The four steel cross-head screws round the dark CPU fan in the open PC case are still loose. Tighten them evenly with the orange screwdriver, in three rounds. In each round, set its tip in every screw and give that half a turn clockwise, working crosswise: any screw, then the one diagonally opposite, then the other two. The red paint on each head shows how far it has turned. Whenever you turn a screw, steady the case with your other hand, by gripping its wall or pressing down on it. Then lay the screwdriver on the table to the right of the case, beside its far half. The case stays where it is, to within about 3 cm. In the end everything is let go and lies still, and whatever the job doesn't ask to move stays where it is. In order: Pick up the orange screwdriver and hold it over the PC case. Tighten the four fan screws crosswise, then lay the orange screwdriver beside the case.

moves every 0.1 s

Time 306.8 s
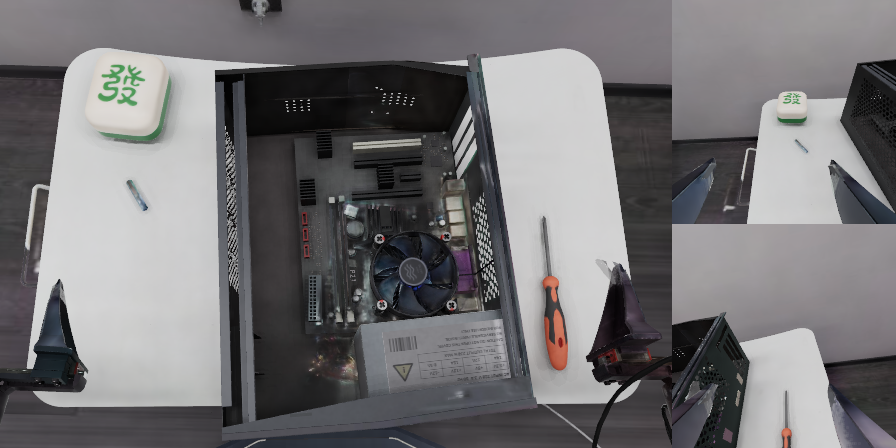C576 R575628270495525597598521500088 L430630270501527596600508497088

R500506499495499500460
R500512498491498501460
R499521497484496502466
R498527496479494502486
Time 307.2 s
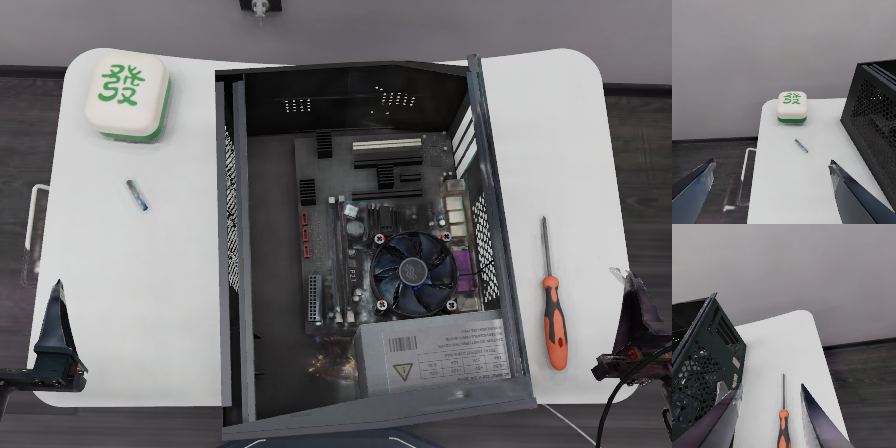C576 R575634269492540591597522498043 L430630270501527596600508497088

R497531494476493502500
R496532494476493502500
R495534493477493502500
R494534491478493502500
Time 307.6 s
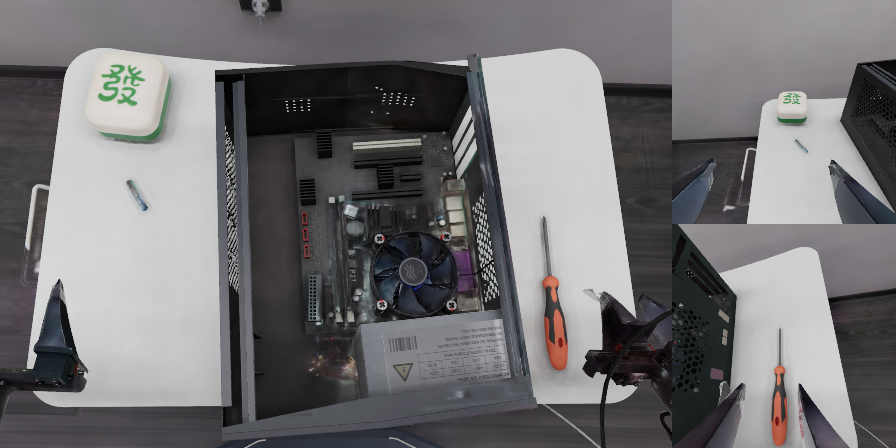C576 R574648266485568572597524498041 L430630270501527596600508497088

R493534490479494502500
R493534490481494501500
R494529492485495501500
R494522494489496501500
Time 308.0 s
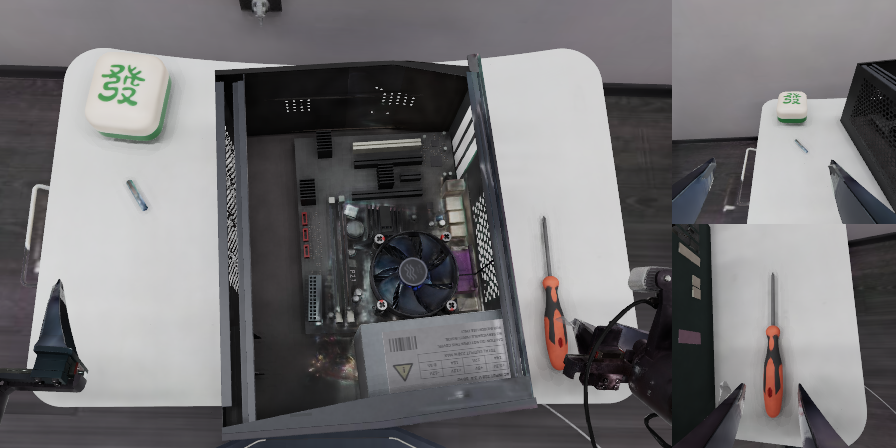C576 R573661261480584551597525496041 L430630270501527596600508497088

R495514498494497501500
R496510499496498501500
R498504500
hold
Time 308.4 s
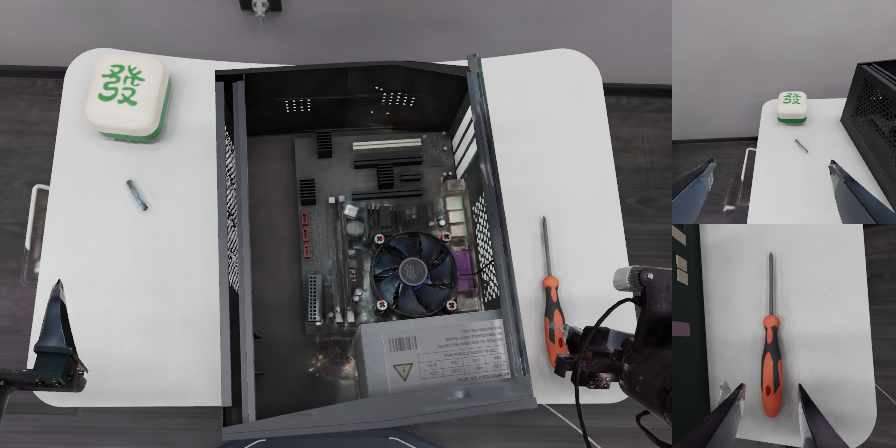C576 R572665260479586546597525497041 L430630270501527596600508497088

hold
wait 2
R496507503500498500500
R495514505
R496512504
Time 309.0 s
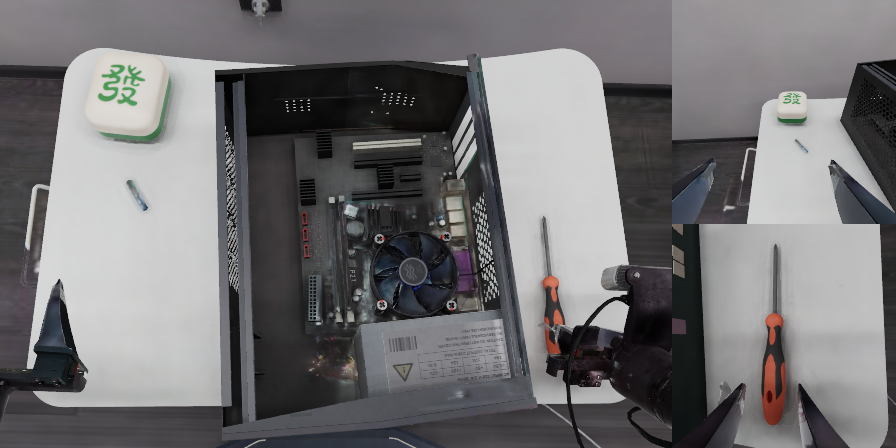C576 R570668261477587545597526499041 L430630270501527596600508497088

R498510504
R498510502
R499510501
R499507501
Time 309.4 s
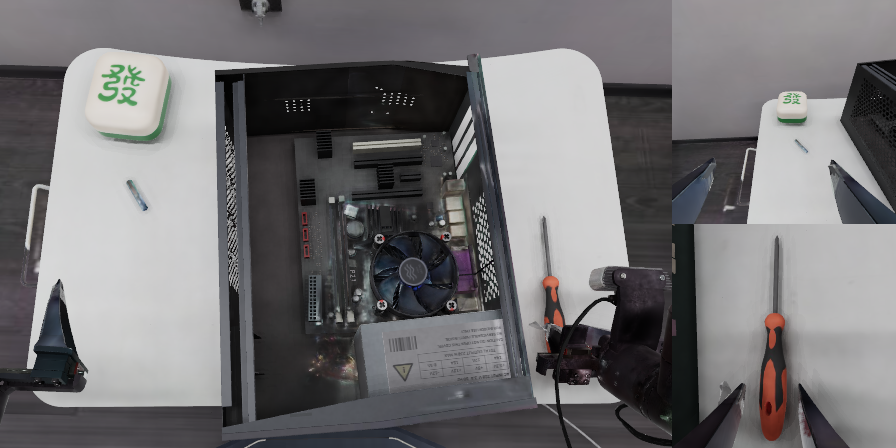C576 R569671262477586545597526500041 L430630270501527596600508497088

R499507501
R500508500
R500506500
R500504500
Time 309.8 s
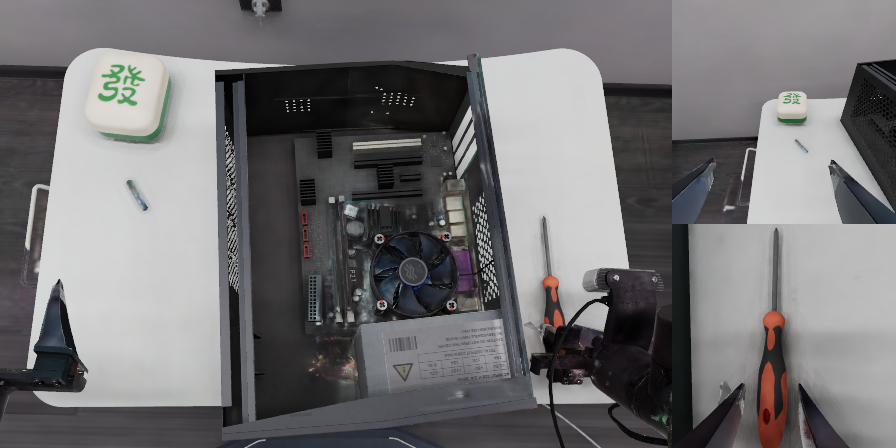C576 R569674262477586546597526500041 L430630270501527596600508497088

R500503500
R501503499500501499460
R501504499500501499460
R501503499499501499474
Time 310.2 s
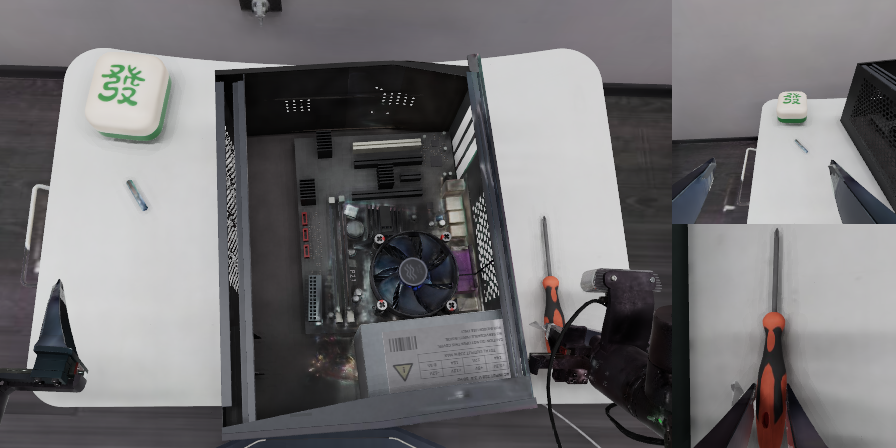C576 R568674262477586546597525500023 L430630270501527596600508497088

R501502499499500500478
R501502499499500500478
R501502499499501499478
R500502499
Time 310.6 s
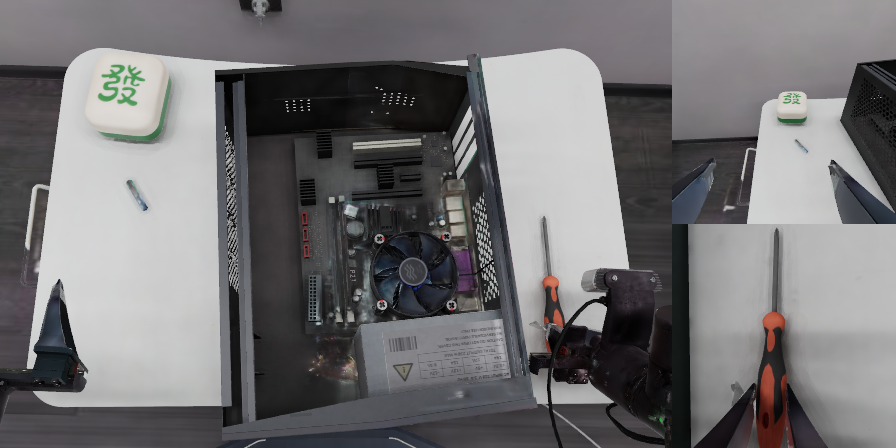C576 R568674262477586546597526500023 L430630270501527596600508497088

R501502499
R501502499
R501502499
R500503499499500500514
R500504499499500500505
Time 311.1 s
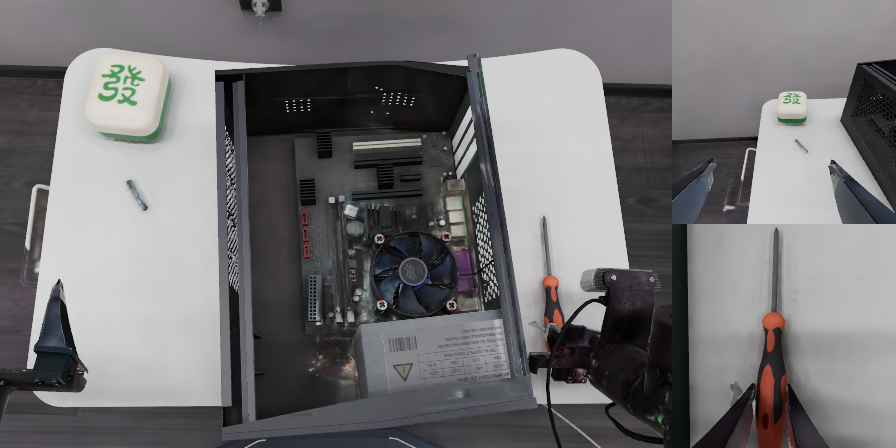C576 R568675262477586546597525500027 L430630270501527596600508497088

R500503499
hold
R500501499500501500472
R500501498500501500473
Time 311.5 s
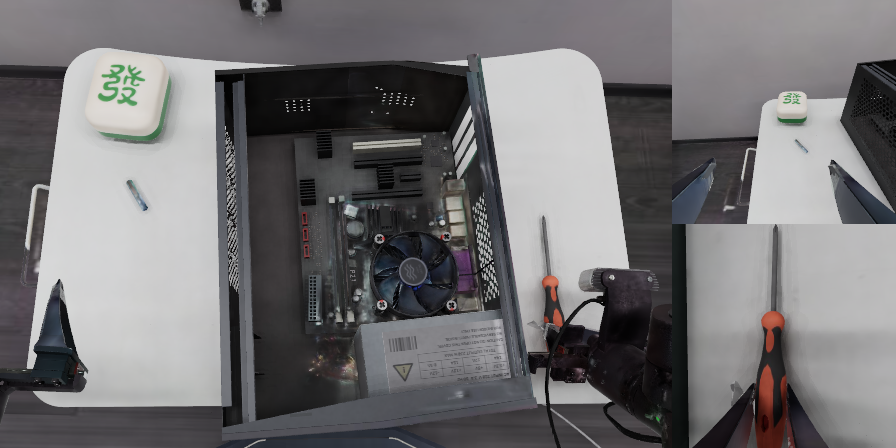C576 R568675262477586546597526500023 L430630270501527596600508497088

R501501498499501499478
R501501499499500499478
R501501498499500500478
hold
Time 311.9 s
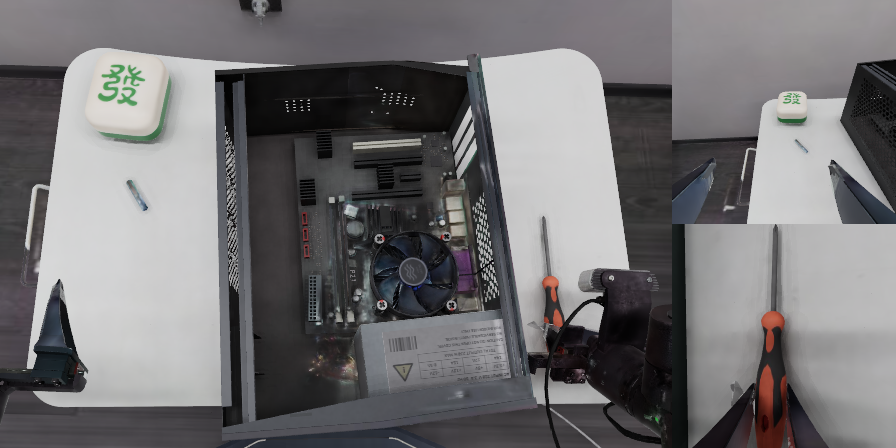C576 R568675262478586546597525500023 L430630270501527596600508497088

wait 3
R501488499500500499490 L508494499498501496500
R501475499501500498490 L517488498497502493500
R503456501503500497490 L528477496495502487500
R504444499504500497490 L535471495493502483500
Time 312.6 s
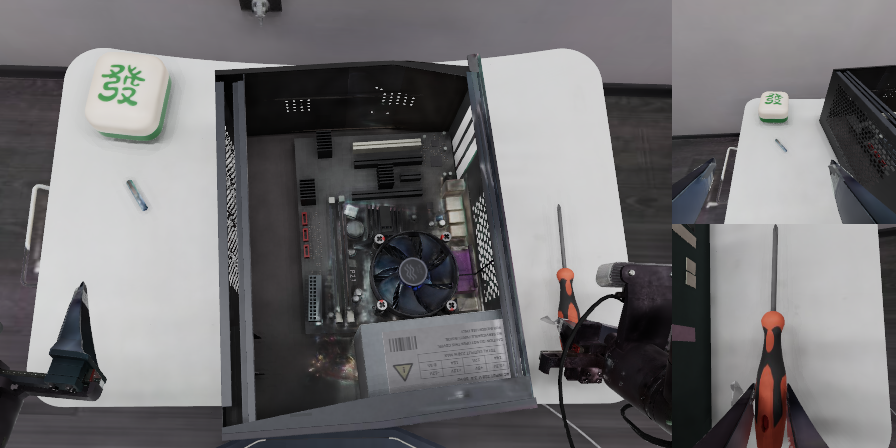C576 R569663263479584550597523500023 L439624269510532594599498490088

R505439497503499496490 L538469495492502480500
R505439495502499496490 L538470495491501480500
R505438497503499495490 L539472493490502479460
R505437498504499495490 L540473491490502479460
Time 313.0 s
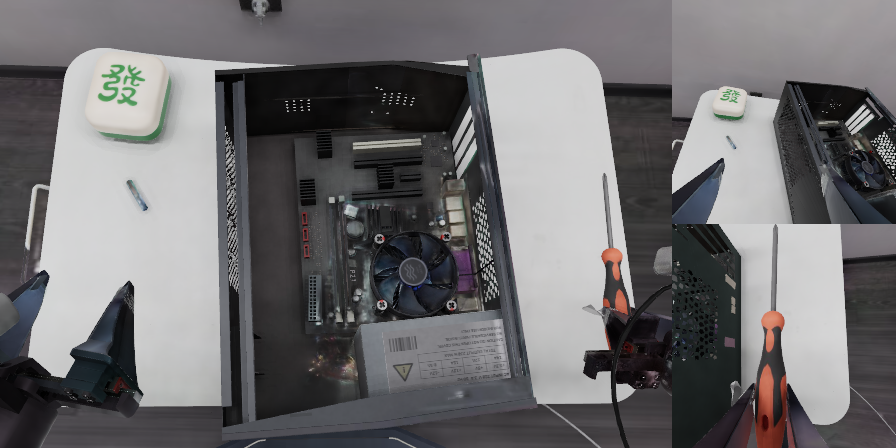C576 R571638262483582554598519502023 L456613267525538589595473485064

R498437499505499495490 L541477488489503477463
R491437499506499495490 L541480487488503475482
R473448497504490498490 L541484484488504473493
R460458496502481501490 L542485482487504472500
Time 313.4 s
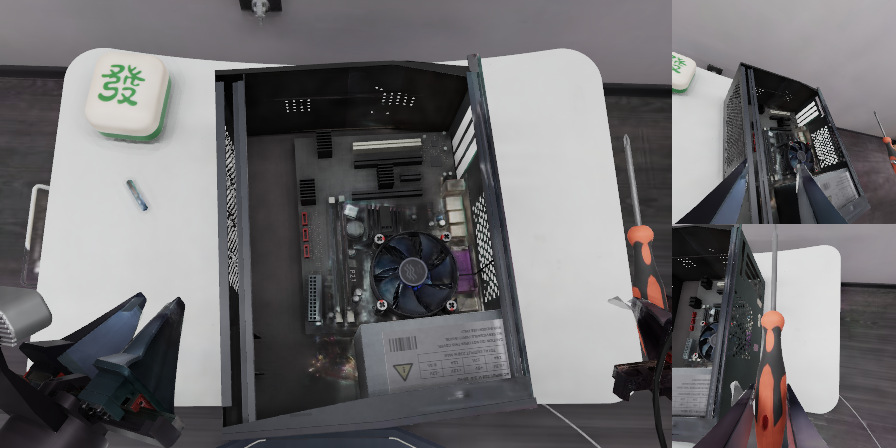C576 R564617261480580557598514514023 L472606261542540581582444485037

R447471495501476503490 L544485481487505471500
R440477495502476503490 L544484480487506471500
R436479495502477503490 L546485481488506472500
R437477497503478503490 L549484483488506472500
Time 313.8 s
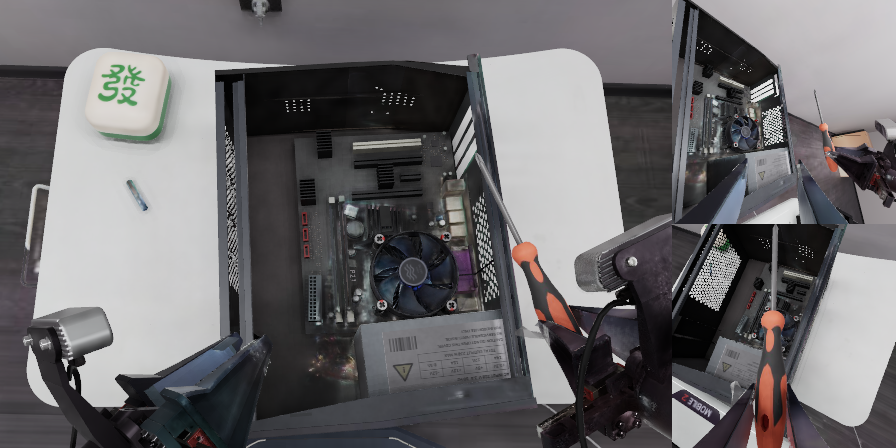C576 R541610257461581544587517546023 L490603254561535571558419490037

R446478499503482504490 L549486492488505472500
R455480500503485504490 L547489500489505473500
R468485501503490504490 L538492509492504479500
R476487501503492504490 L530496515495503485500
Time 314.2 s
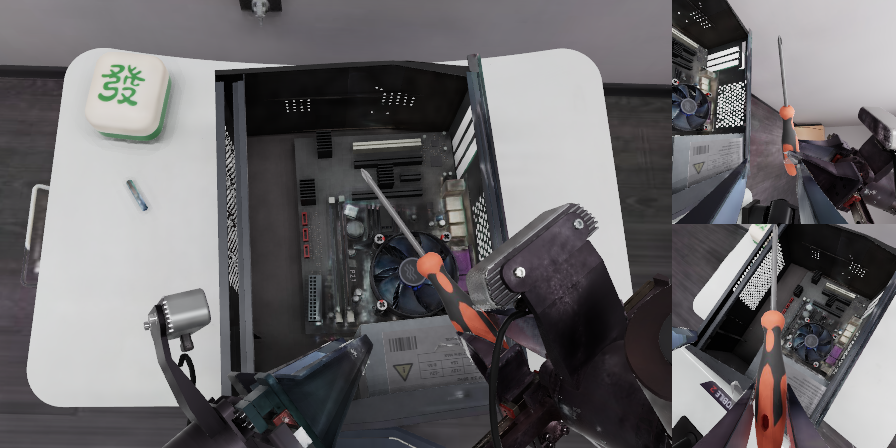C576 R527606256453580537578518560023 L506603255573526564534406499037

R486489503503496503490 L520497514497502490500
R492491504503498503490 L515495511499502492500
R495492504503499503490 L508493506500501495500
R496493503503500503490 L503494502500500497500
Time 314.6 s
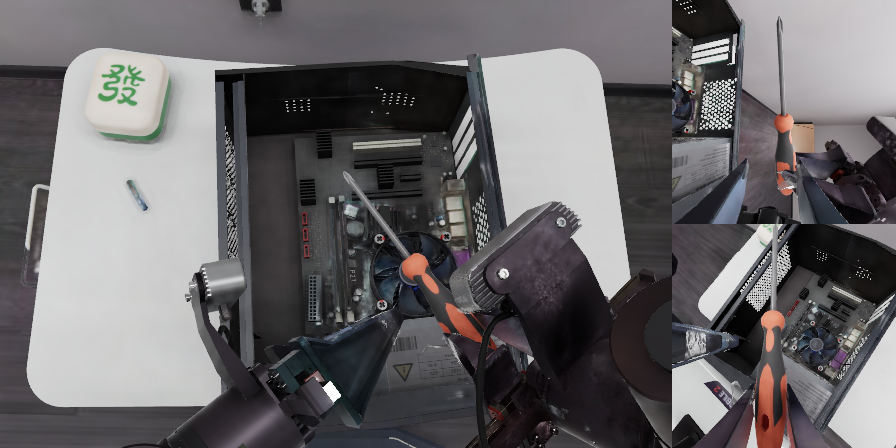C576 R525605256451580536576519562023 L511604259575522562528404501037

R496493503503500502490 L501494501
R496493503503500502490 L500495501
R498494503 L500495501
R499496503 L500495500
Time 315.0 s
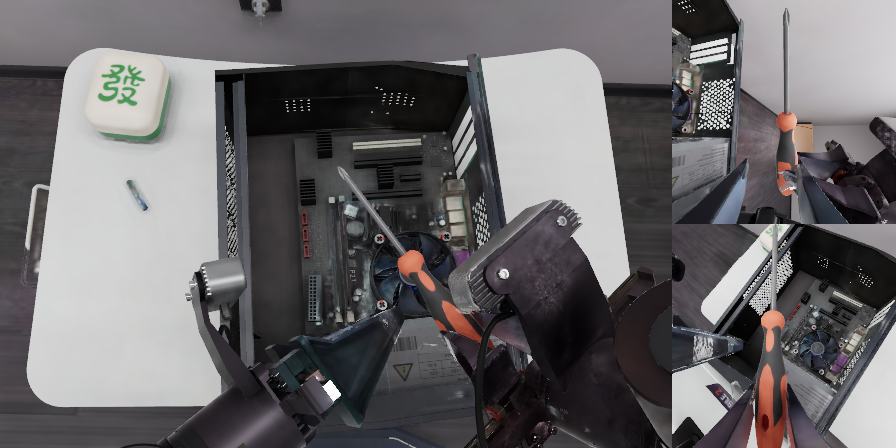C576 R524604256450578537576519563023 L511603259575522562528404501037

R499498502 L500496500
L500497500
hold
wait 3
L501499503
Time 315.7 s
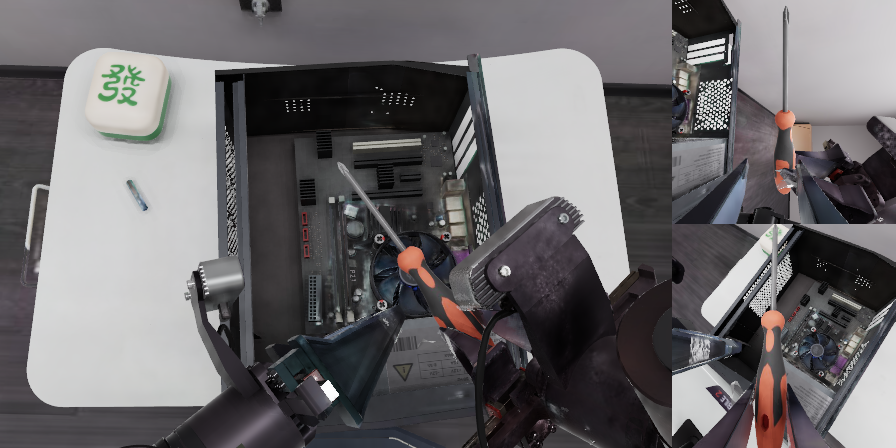C576 R524604257450578538576519563023 L511602259575521563527404501037

L503497505
L505497509
L507497511499500500500
L509500512
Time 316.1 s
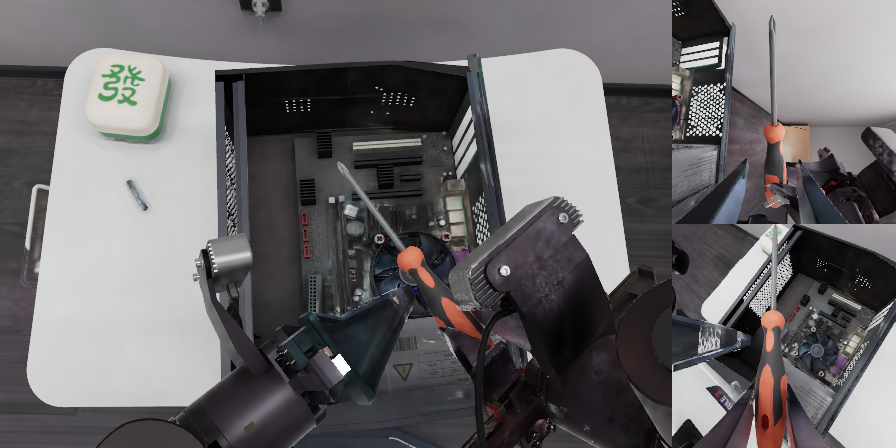C576 R524604257450578538576519563023 L513601263575521563526403501037

L511502511
L510504508
L509502506
L506502505
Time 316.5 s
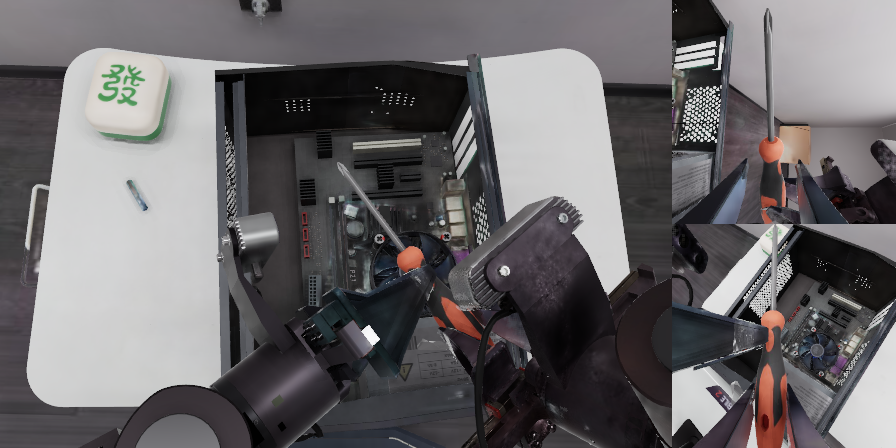C576 R524604257450578538576519563023 L517601266575521563526403502037

L504501504
L502501502500501500462
L501501501500501500462
L501501500500500500477
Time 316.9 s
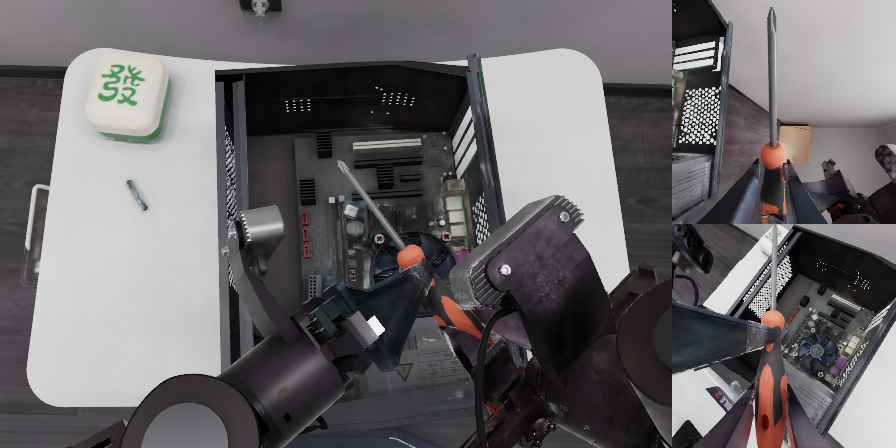C576 R524604257450577538576518563023 L517602267575521563526403502020

L501500499500500500480
L501500500500500500480
L501501500500500500480
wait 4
R500500499499499500527
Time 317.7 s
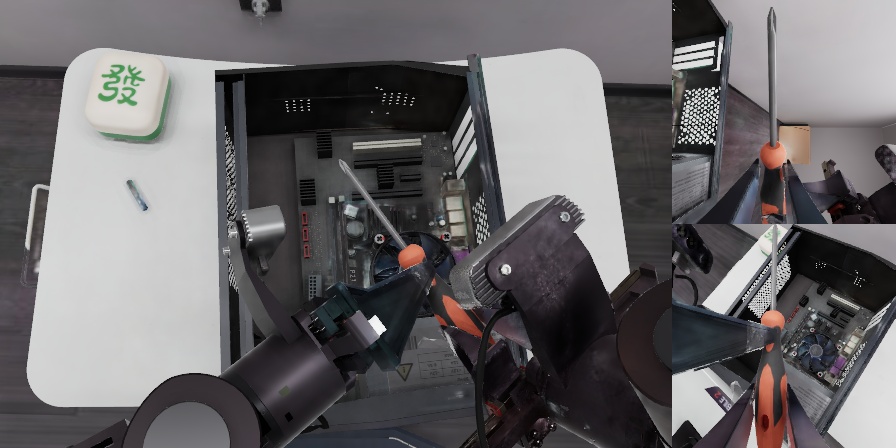C576 R524604257450578538576518562025 L517602267575521563526403502020

R500500499499499500527
R500500499500500500521
hold
hold
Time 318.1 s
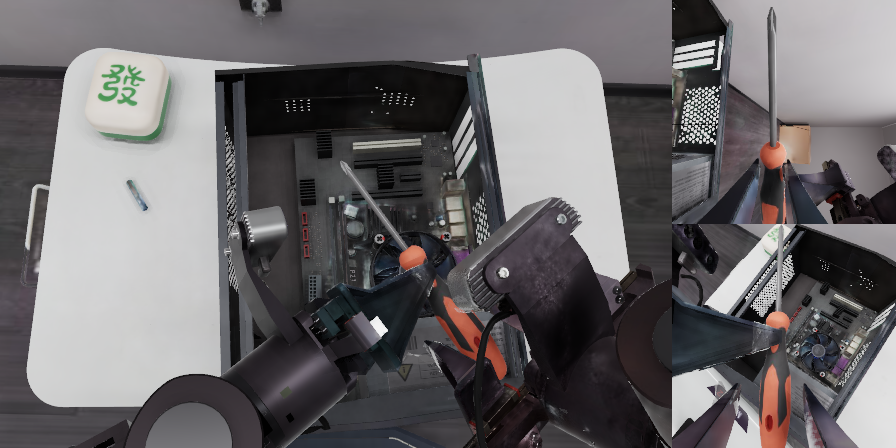C576 R524604256449578537575519563049 L518602267575521562526403502020

hold
hold
R502499500 L499501500495500498490
R502498499500500501500 L499504500489499496490
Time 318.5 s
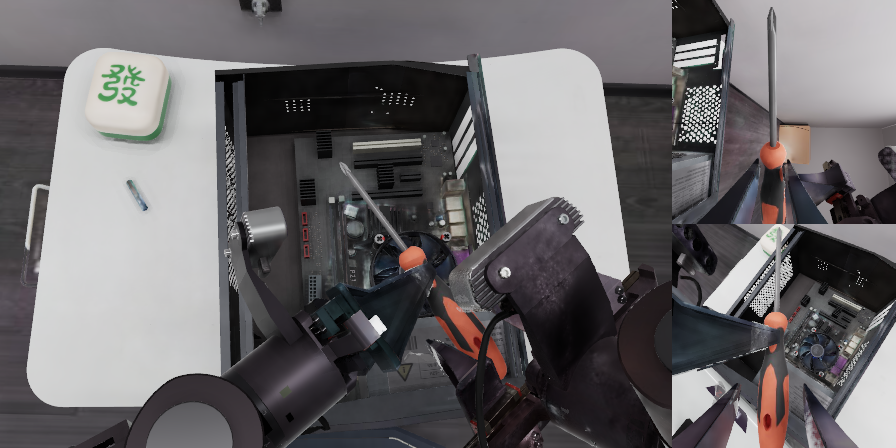C576 R524603256449577538575518563049 L518602267575523562525403505020

R503497498501500502500 L499506500482498493490
R503495498 L499508499477497492490
R502496498506493499500 L499509498475497491490
R502496497510487496500 L499509497474497490490
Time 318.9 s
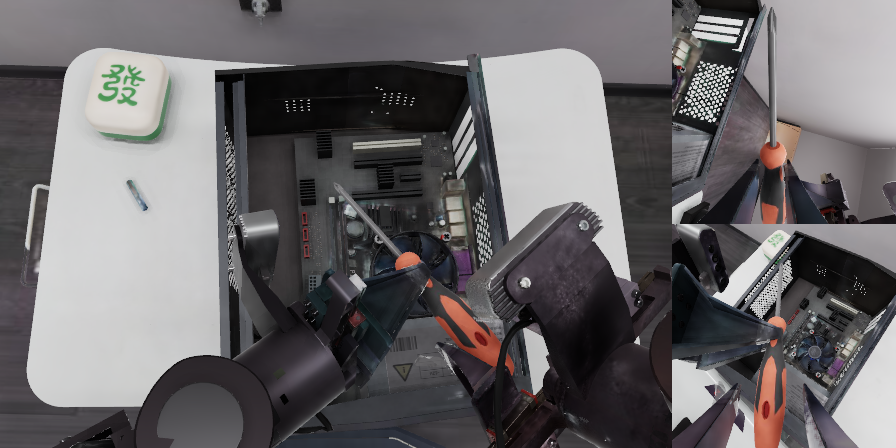C576 R526602256448576540573515567049 L517605266575531558514406532020

R503495497514483493500 L499509497474497490490
R502495497515481492500 L500509496474497490490
R502496498516480491500 L500508495474497491490
R502496498516480491500 L501508494473497491490
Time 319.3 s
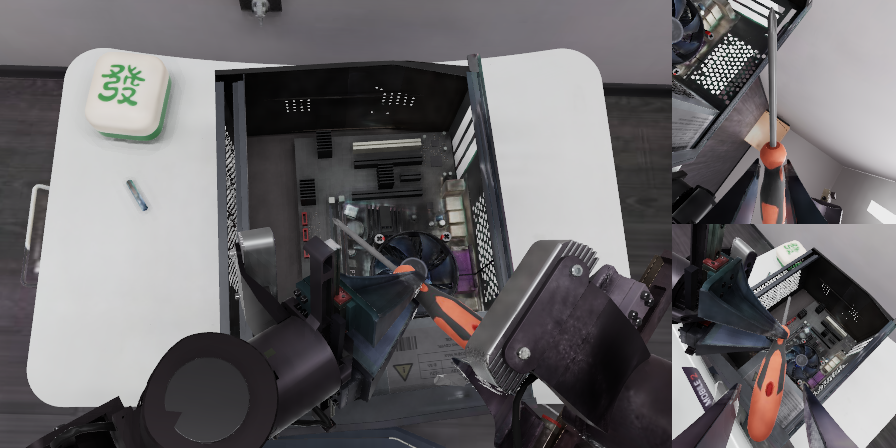C576 R527600255446573541556495582049 L517608264577538551501420559020

R502496498515482491500 L501508494475497491490
R501496497514483492500 L501508494477497492490
R501498498511487493500 L501506495482498494490
R501499499509490495500 L501504496486499495490
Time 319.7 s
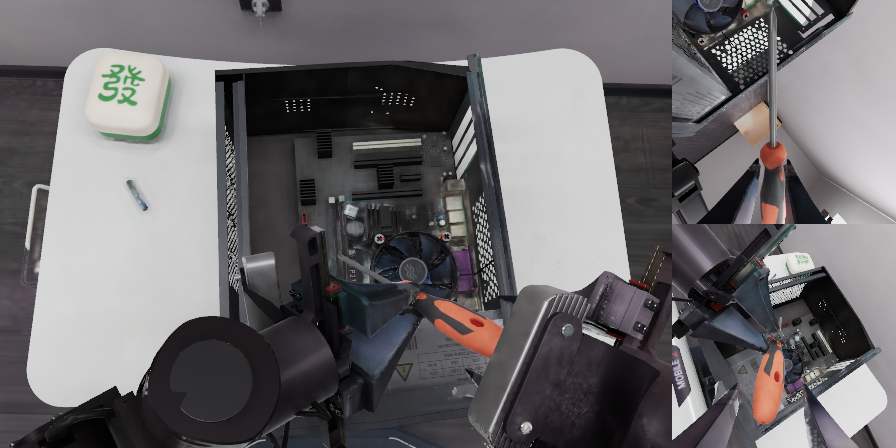C576 R528598254445571543539477589049 L518610262579542544491437577020

R500500500505494497500 L500502498492499497490
R499500500502497499500 L500502499496500499490
hold
hold
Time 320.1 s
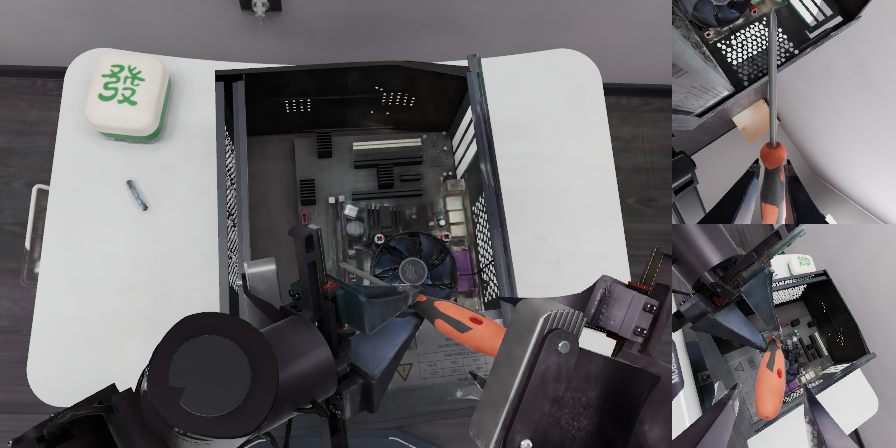C576 R528598254445571543535473590049 L518610262580542542489441580020

hold
R496503502
R494505504
R490510507
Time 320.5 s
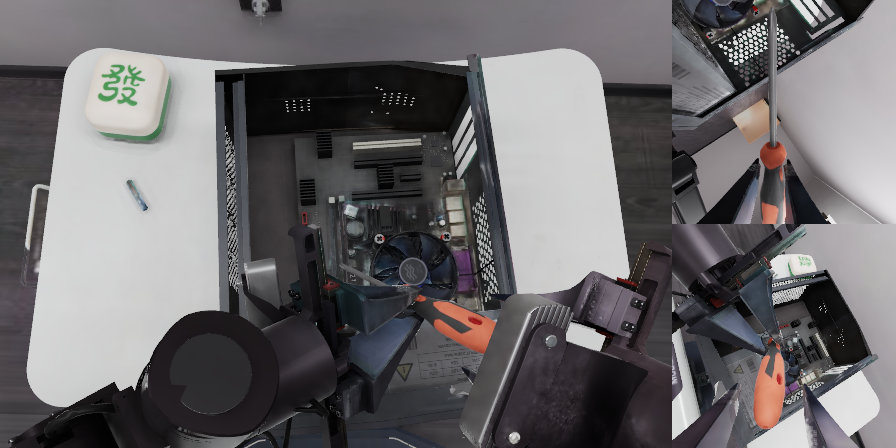C576 R527600255445571543535473590049 L518611262580543542490441580020

R487512509
R488511509
R491508507
R495503504500500501460
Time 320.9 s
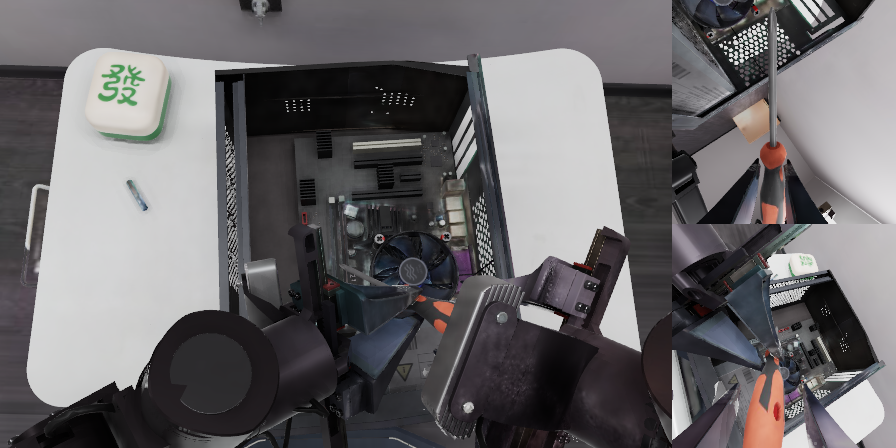C576 R524604258445571543535473590042 L518611262580543542490441580020

R497501501500500501460
R498500500500500501465
R499499501500500501478
R500499501500500501478
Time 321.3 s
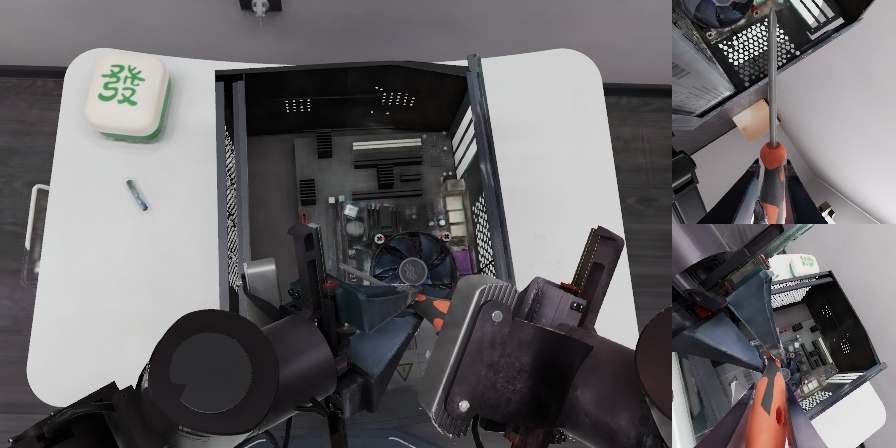C576 R523604258444571542534474590023 L518611262580543542489442580020

R499499500500500500478
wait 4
L500500500500500500517
L500500500500500500517
L500500500500500500514
hold
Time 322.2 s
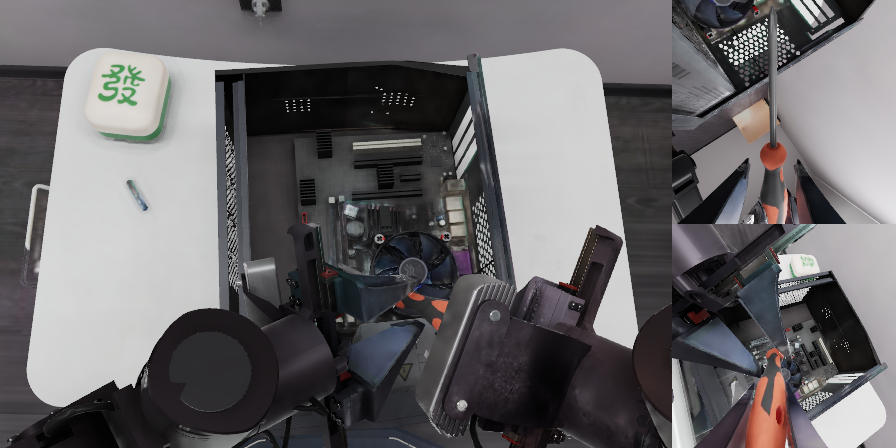C576 R523604258444571542534474590023 L518611262580543542489442580035

hold
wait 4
L491495496
L482491492
L472493484504503505500
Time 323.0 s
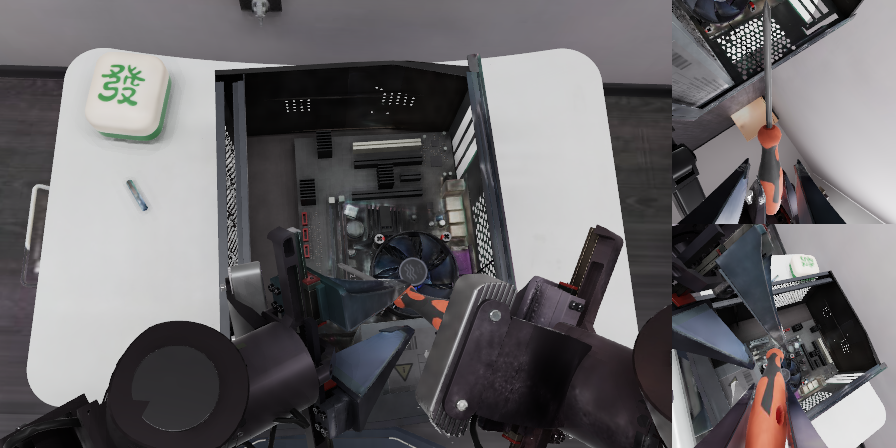C576 R523604258444571542534474590023 L514607260581541542489440580035

L466500479507506510500
L467511477513510516464
L472519477517513519464
R503503505498500497490 L476524478519514521478
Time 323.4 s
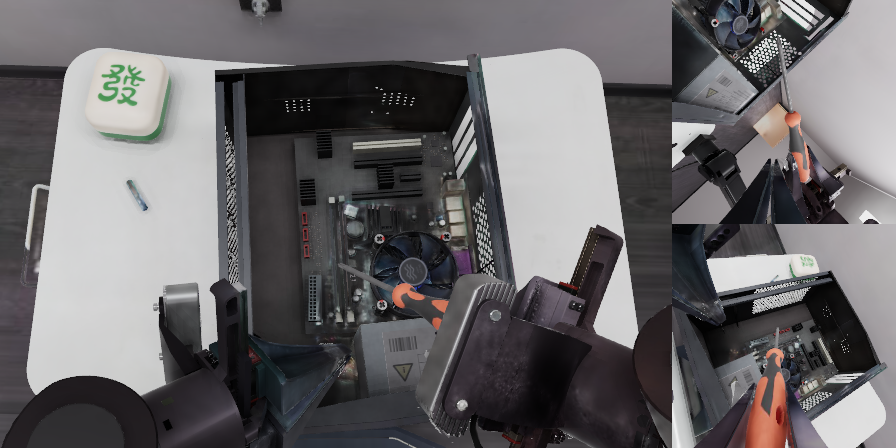C576 R523604258444572542534474590023 L503608252579548539509428569001

R506506510496499494490 L479523480519514521500
R509511517492498489490 L479523481520514521500
R511514520489496485490 L477524481520514521500
R513516521488495483490 L478528483520514522500
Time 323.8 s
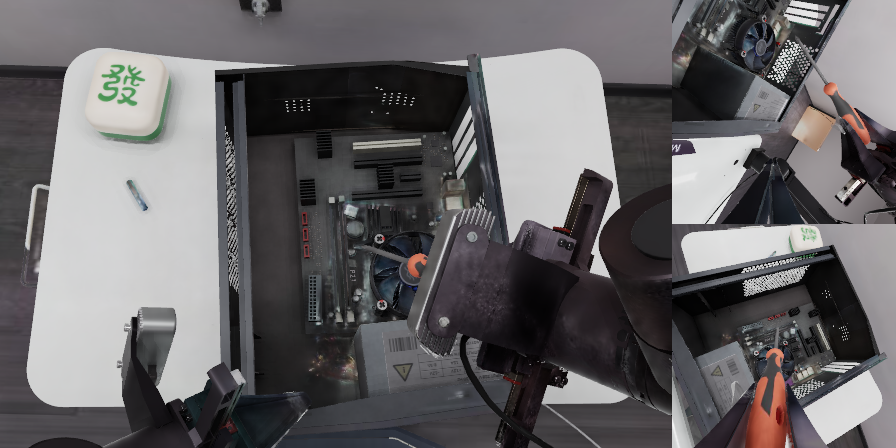C576 R526607267456583535532478592023 L496615244574556537538420546000

R515517519487495483490 L480532486520514522500
R515517519487495483490 L486536491514509515500
R515517519487495483490 L491537496507504508500
R515516519487495483490 L497529500503501502500
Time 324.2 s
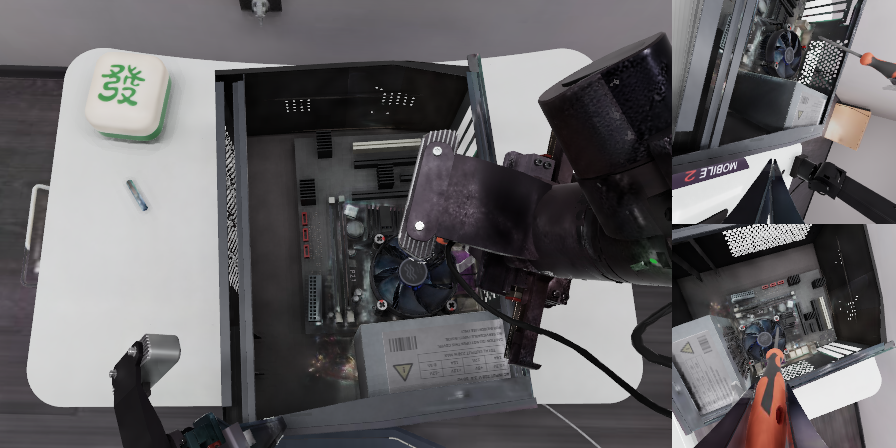C576 R531612277473594520525486596023 L491627240568563537555422531000

R517516518487496482490 L500520502
R515514514488496485490 L500515502
R514512510490497487490 L499515501
R510508505492497491490 L499519501
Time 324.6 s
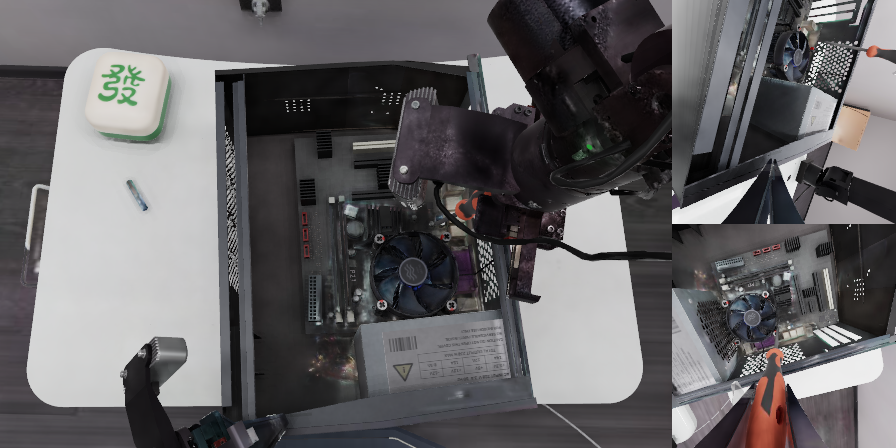C576 R535616284490599509520493598023 L491633240569562538554421530000

R508506502494498493490 L499522500
R506503498496498496490 L500515500
R504502496497498497490 L497512499500500503500
R503502496497499499490 L495512498499500505500
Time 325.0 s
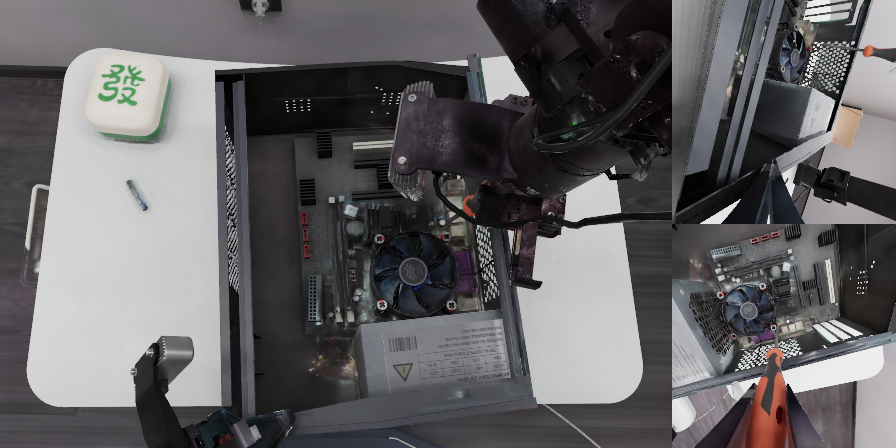C576 R536617286494600506519495598023 L493634241571558539551419529000

R502502496 L494512498499500505500
R502502495 L494512498499500505500
R501502495 L494512498499500505500
R501501496 L494512498499500505500
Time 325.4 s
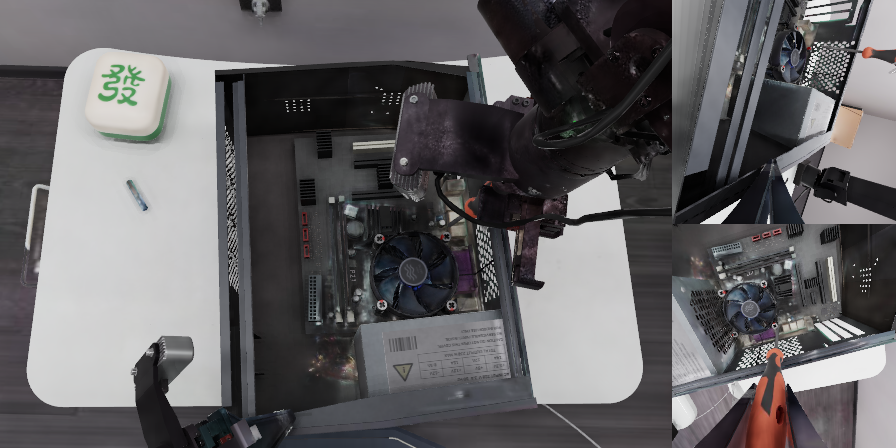C576 R536617285494600505519496598023 L493634241571558539551419529000

R501501497 L494512498499500505500
R500501498 L494512498499500505500
L494512498499500505500
L493512498499500505500
L494512498499500505500
R501503499500498499490 L493514498499500505500
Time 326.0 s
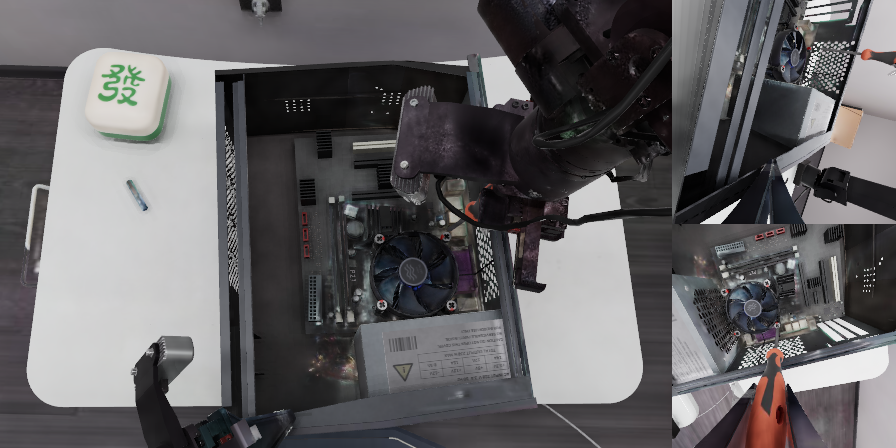C576 R536618284494600504518497598023 L493634241571558540551419529000

R501504499501497499490 L492516498499500505500
R502505500501495500490 L492517497499500505500
R501505501502494500490 L492519497498500506500
R501503501502495500490 L491520497498500506500
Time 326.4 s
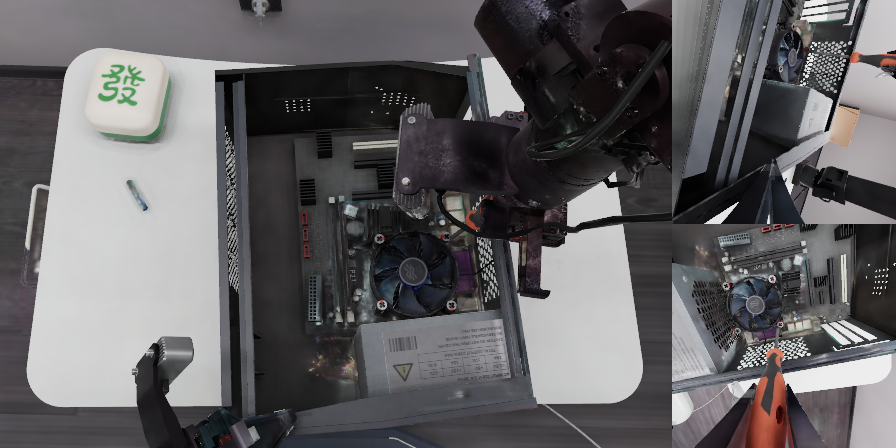C576 R537621284495600503513498599023 L493634241572556540549417528000

R500501502502495500490 L490521496498500507500
R500499502502497500490 L490521496497500507500
R500499502 L490521496497500508500
R500498502 L490521496497500508500
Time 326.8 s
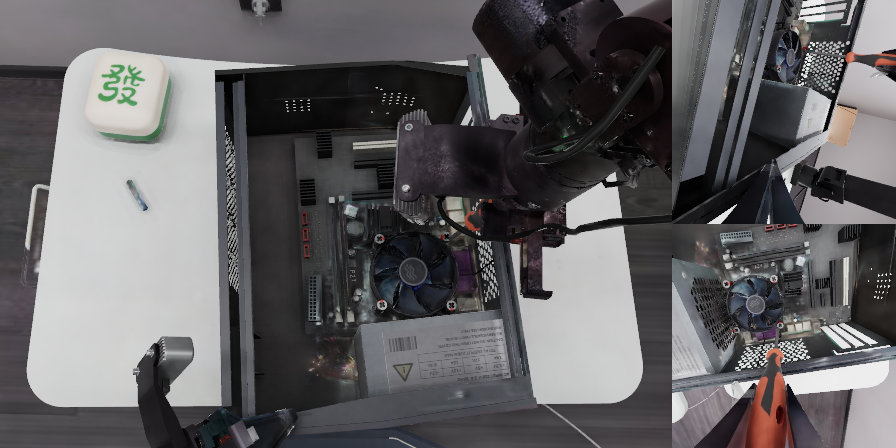C576 R537621284495600503509498600023 L493634241573555540548417528000

R500498502 L490521496497500508500
R500498501 L490521496497500508500
R500498501 L489521496497500508500
R500498501 L489521496497500508500
